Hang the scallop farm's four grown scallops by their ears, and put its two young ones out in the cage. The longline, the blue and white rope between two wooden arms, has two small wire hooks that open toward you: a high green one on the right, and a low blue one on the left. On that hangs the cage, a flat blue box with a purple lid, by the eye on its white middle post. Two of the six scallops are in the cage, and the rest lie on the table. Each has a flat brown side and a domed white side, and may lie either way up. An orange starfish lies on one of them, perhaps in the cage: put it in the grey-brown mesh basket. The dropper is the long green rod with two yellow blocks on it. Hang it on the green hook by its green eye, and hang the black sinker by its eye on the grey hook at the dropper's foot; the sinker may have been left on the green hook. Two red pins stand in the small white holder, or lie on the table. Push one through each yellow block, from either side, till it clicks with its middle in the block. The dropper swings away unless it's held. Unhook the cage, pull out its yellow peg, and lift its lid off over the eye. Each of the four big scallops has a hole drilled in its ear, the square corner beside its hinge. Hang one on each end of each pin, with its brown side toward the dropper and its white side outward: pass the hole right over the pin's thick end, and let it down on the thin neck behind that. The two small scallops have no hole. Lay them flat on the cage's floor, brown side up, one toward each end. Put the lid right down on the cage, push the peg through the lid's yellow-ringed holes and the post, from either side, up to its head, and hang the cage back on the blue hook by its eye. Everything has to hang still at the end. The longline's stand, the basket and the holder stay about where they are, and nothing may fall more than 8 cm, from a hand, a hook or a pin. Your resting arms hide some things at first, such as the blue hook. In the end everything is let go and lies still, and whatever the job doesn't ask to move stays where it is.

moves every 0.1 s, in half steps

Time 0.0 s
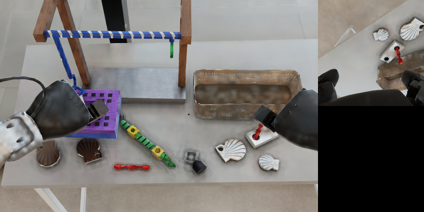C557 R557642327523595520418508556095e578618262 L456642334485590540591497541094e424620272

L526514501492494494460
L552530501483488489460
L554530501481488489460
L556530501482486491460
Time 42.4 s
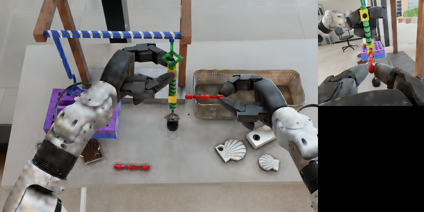C557 R526643349400503507507517598007e562626282 L503622350600503498502497600015e448629292

R496494498
R498496500
hold
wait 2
R486500503
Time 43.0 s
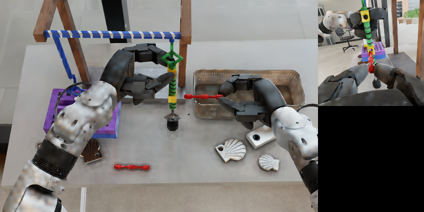C557 R525643349400503506507516598007e562626282 L503622350600503498502497600015e448629292

R472500503502500498497
R464500502
R464502500
R466502500
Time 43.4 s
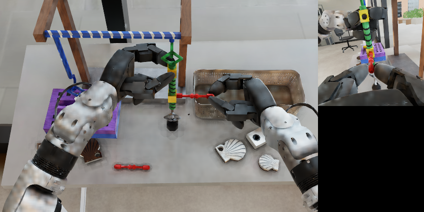C557 R521643349400503507507516598007e560627283 L503622350600503498502497600015e448629292

R464500500
R466500500
R468500500
R478500499
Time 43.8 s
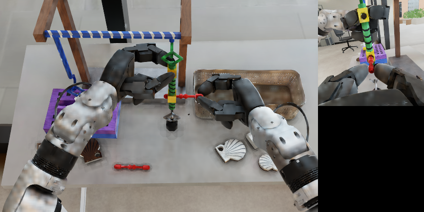C557 R515643349400502507507516598007e558628284 L503622350600503498503497600015e448629292

R480500499
R480500499
R480500499
R480500499
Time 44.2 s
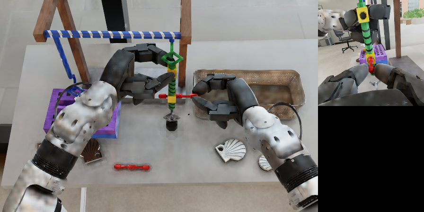C557 R513643349400502507507516598007e556629285 L503622350600503498502497600015e448629292

R478500499
R482500499
R486500499
R492498498
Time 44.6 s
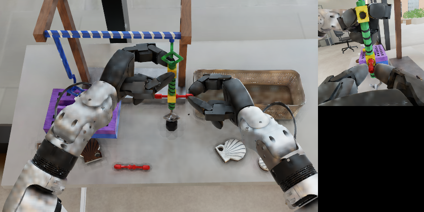C557 R511643350400502507507516598007e555629285 L503622350600503498502497600015e448629292

R494500498
R494498498
R494500498
R494500498
hold
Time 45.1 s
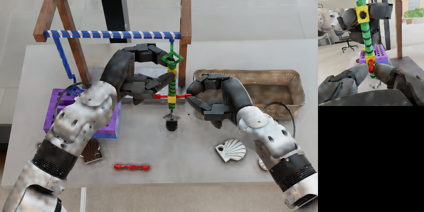C557 R510643350400503506507516599007e555629286 L503622350600503497503497600015e448629292

hold
hold
hold
R498500500
R498498502
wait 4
R502500500500502500540 L500500500500500502524
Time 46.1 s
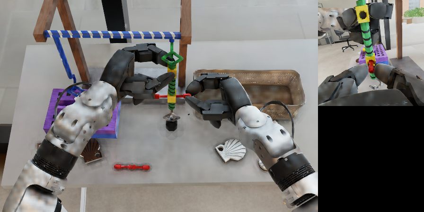C557 R510643350400503506507516599007e555629286 L503622350600503498502497600015e448629292

R502500500500502500540 L500500500500500502524
R502498500500502500533 L500502500500502502519
R504502500500502500521 L500502500498500500513
R502502500500500500514 L500502500498500500510
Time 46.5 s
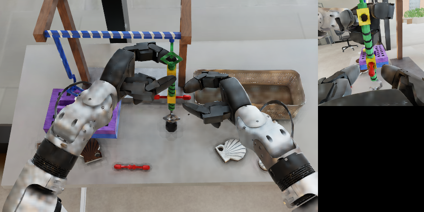C557 R510643350400503506506515599034e555629286 L503622350600503497503496600027e448629292

R502502500500500500510 L498504502498500500508
R502502500500500500508 L498502500500500500507
R502502500500502500506 L498502502500500500506
R502502500500500500505 L500500500500500500505
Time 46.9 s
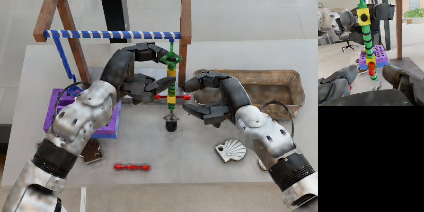C557 R510643350400503506507515599038e555629286 L503622350600503497503497600029e448629292

R502502500500500500505 L500500500500500500505
R500500500500500500505 L500500500500500500505
R518500499500500500505 L478500501500500500505
R536500498 L456500502502500500505
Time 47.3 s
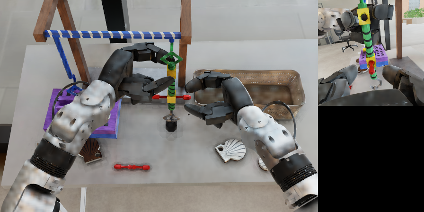C557 R512643350400503507507515599038e556629285 L501622350600504497503497600029e447629291

R540488498502498500500 L444504497506500502505
R534476498504498500500 L445508491510502503505
R508452500510498502500 L465520478520508509505
R488430499514498503500 L480528469529512515505
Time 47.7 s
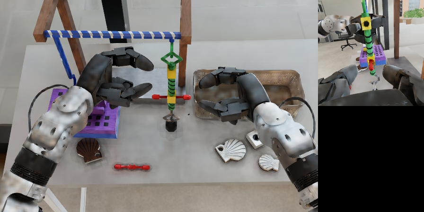C557 R517638349400504506507511599038e559627284 L493625348600507496505490599029e442629288

R470416499518498505500 L494532466533512518505
R468414502518498503500 L500532466533512518505
R468426502516498503500 L505526472529510517505
R478456501508498504500 L502532468531510518505
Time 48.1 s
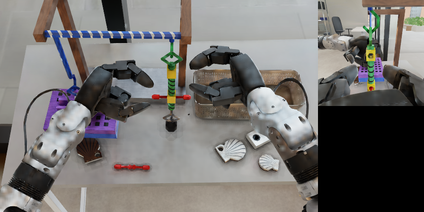C557 R512625350400502505505501600038e559624286 L492631343598519491514474596029e439632283

R490480498 L502538462533512520505
R496492500 L502544458537514524505
R498492500 L504542456539516524505
R498494500 L502544458539514524505
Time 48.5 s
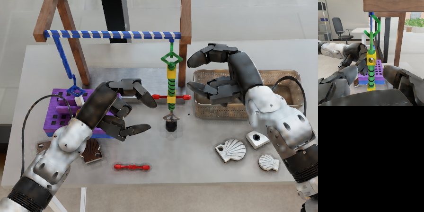C557 R511625350400502505505501600039e558624287 L493637336594532489524459588029e438634280

R498494500 L500548460537512524505
R498496500 L500546466535508526505
R498496500 L501542472532506530505
L499538482528498535505
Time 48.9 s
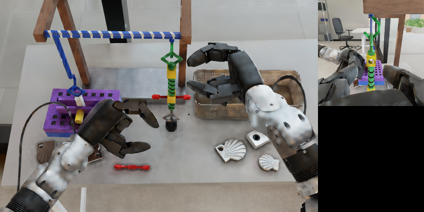C557 R511624350400501505505501600039e558624287 L493646330586551493538446575029e436635276

L500532490524494537505
L498530496522488539505
L496532500520486539505
L496532500520486541505
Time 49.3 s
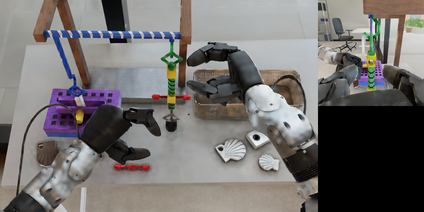C557 R511624350400501505505501600039e558624287 L493650330572569505547446570029e435634275

L496532500520486541505
L494530502520484541505
L494530502520484541505
L494530502520484541505
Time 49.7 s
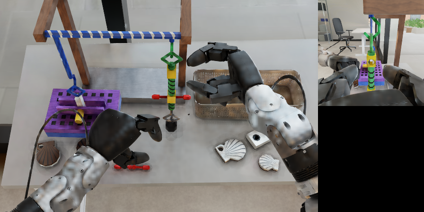C557 R511624350400501505505501600039e558624287 L492655330555582517554450568029e434634275

L496528502522486541505
L498526502520486539505
L496526502520484539505
L498522500514480539505
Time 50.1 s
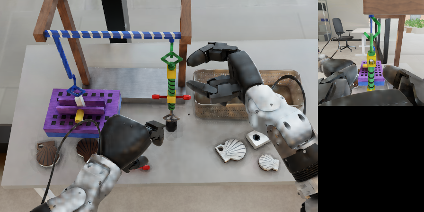C557 R511624350400501505505501600039e558624287 L492660330529590531561457567029e437636277

L498516502508478540505
L500510502502474536505
L498508500498470536505
L498508500496468534505
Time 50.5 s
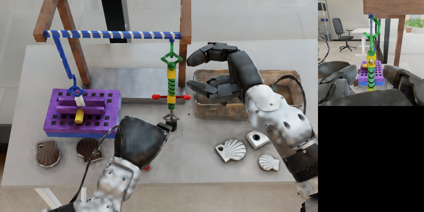C557 R511624350400501505505501600039e558624287 L493662331507594534560469574029e442637281

L496510500494466534505
L494512500494466534505
L494510500494466536505
L494510500494466536505
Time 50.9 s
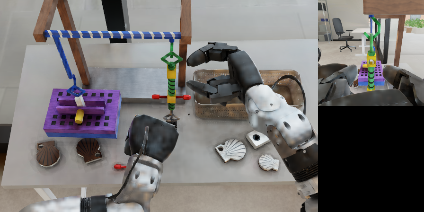C557 R511624350400501505505501600039e558624287 L493663331478594527549487586029e453635288

L494510502494466536505
L494512502494466534505
L494510502496468534505
L494508500499478524505
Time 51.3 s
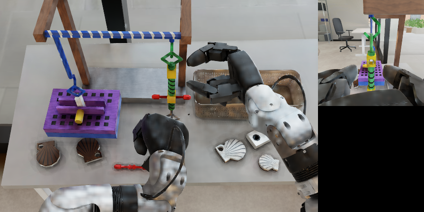C557 R511624350400501505505501600039e558624287 L493664331456588516534499594029e463633292

L494504502501490512505
L496502500502496504505
L502500500502500500505
L500500500502500500505
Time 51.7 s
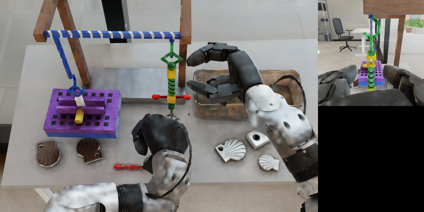C557 R511624350400501505505501600039e558624287 L492664331452587514531501595029e465633293

L502498500502500500505
L502498500502500500505
L500500500502500500505
R486498501 L500500500502500500505
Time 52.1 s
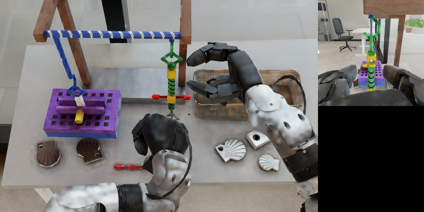C557 R511624350400501505505501600039e558624287 L492664331452587515531500595029e465633293

R474498501 L500500500500500500505
R476498501 L500502500500500500505
R480502501 L500502500500500500505
R482504501502502498500 L500502500500500500505
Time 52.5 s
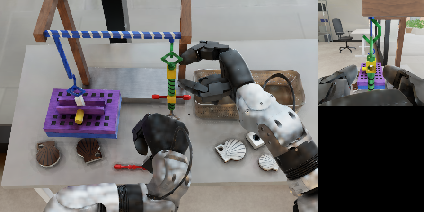C557 R507623350400500505505501600039e556624288 L492664332452586516531499595029e465633292

R480502501 L500502498498500500505
R486502501 L500502498498500500505
R486500501 L500502498498500500505
R486502501 L500502498498500500505
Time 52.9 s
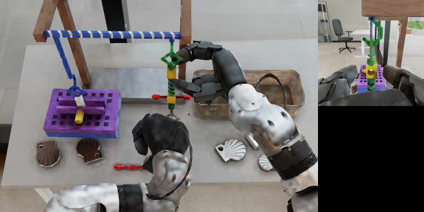C557 R504623350400499505505500600039e554624289 L492664332452586516531499595029e465633292

R484504501 L500502498498500500505
R490506500 L500500500500500500505
R496506502 L500500500500500500505
R500504502 L500500500500500500505
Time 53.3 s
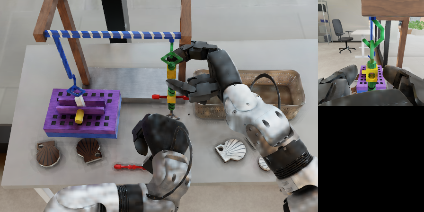C557 R502623350400500505505500600039e553625290 L492664331452587516531500595030e465633292

R500504502 L500500500500500500505
L500500500500500500505
R500504500 L500500500500500500505
L500500500500500500505
L500500500500500500505
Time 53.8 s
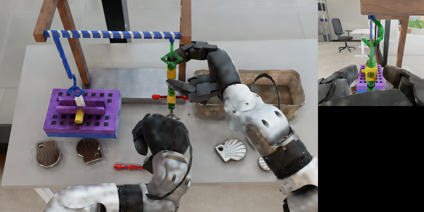C557 R502623350400500505505500600039e553625290 L492664331452587516531500595030e465633292

R500502500500500498460 L500500500500500500505
R500500500500500500460 L500500500500500500505
R500500500500500500472 L500500500500500500505
R500498500500500500488 L500500500500500500505
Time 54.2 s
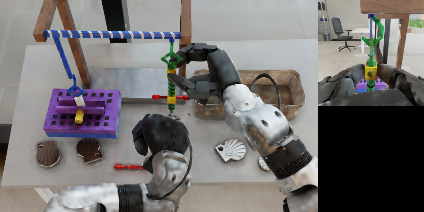C557 R502623350400501505505500600016e553624290 L492664331452587516531500595030e465633292

R500498500500500500488 L500500500500500500505
R500498500500500500488 L500500500500500500505
L500500500500500500505
L500500500500500500505
L500500500500500500505
L500500500500500500505
L496516490500500500494
L491528480500500500494
L489530481
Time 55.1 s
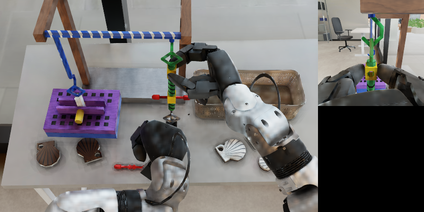C557 R502623350400501505505500600016e553624290 L491668329452587513530502595029e465635291

L492522490506502500500
L492518496
L490516498
L490514498
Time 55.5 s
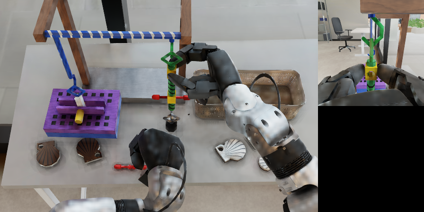C557 R502623350400501505505500600016e553624290 L490671327453587516532500595028e464637289

L490514500
L488514503
L488516505
L490512504
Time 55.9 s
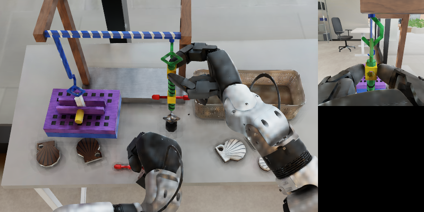C557 R502623350400501505505500600016e553624290 L489674327453587516532499595028e463638287

L492506504
L494506500
L494504500
L494504498
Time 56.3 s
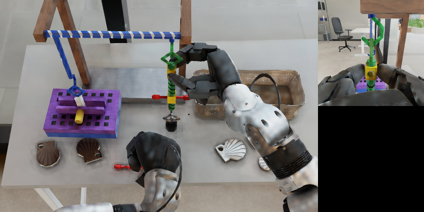C557 R502623350400501505505500600016e553624290 L489674328453587517532498595028e463639287

L494506498
L496504498
L496504498
L496504498
L496504498
L496504498
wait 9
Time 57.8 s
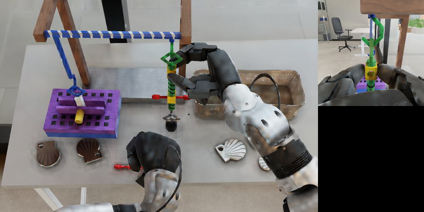C557 R502623350400501505505500600016e553624290 L489674328453587518532498595028e463639287

L498502498498500502473
L498502498498500502473
L500502498498500500483
L502500498500502500495
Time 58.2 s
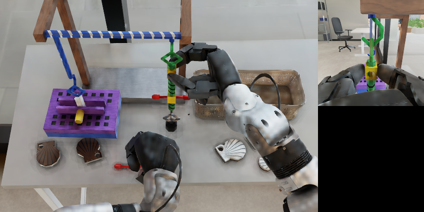C557 R502623350400501505505500600016e553624290 L488674328452586517532499595008e463639287

L502500498500502500495
L502500498500502500495
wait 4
L500490500
L500478500
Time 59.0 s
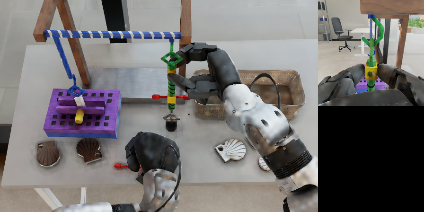C557 R502623350400501505505500600016e553624290 L488674327452587515532501595007e462638288

L500464502
L502452508508502500496
L505460512510502500496
L506476510510502498496
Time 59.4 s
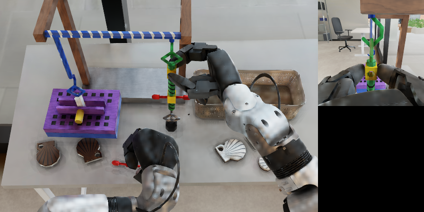C557 R502623350400501505505500600016e553624290 L487670326451586513531503595007e461636290

L504484510508502498496
L505486512508502498496
L505486512508502498496
L505486512508500498496
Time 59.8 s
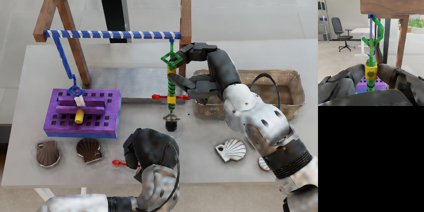C557 R502623350400501505505500600016e553624290 L487669327452586514532502595007e461635290

L505488512508500498496
L502492508506500500496
L500496506
L500496502
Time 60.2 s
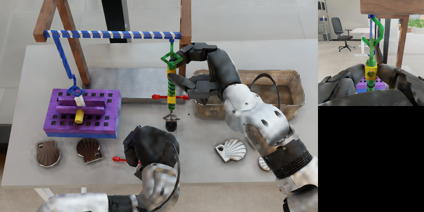C557 R502623350400501505505500600016e553624290 L488668328452586517532499595007e461635290

hold
hold
hold
hold
L498492500497510486496
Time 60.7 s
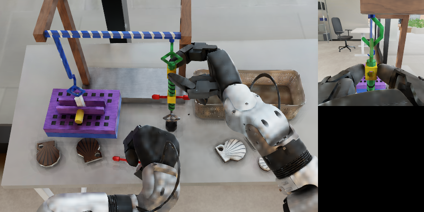C557 R502623350400501505505500600016e553624290 L488668328452586518532499595007e460635290

L496484502495520472496
L496480500490526462496
L506482496488530459496
L504478498490530458496
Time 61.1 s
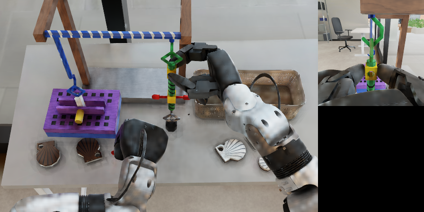C557 R502623350400501505505500600016e553624290 L486665329470593520543495590007e451633289

L504476498490530456496
L508474498492532456497
L508474500492532456500
L504472502492532456500
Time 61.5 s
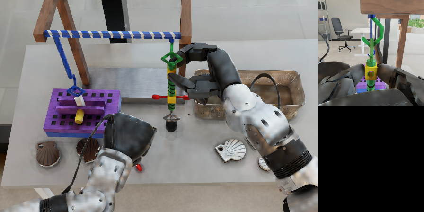C557 R502623350400501505505500600016e553624290 L485661329499598518557486581000e439632283

L500500500500500500500
L500500500500500500500
hold
L486502501
